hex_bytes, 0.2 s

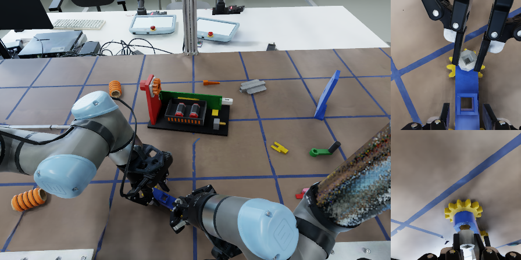R -52 557 230, -50 75 44, -69 -3 -72, 20. L -109 579 262, 30 94 -16, -47 0 -88, 42. Camera 612, -2 76 65, 100 2 0

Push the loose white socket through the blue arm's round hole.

81880381C800800800FF480080080080080080083A
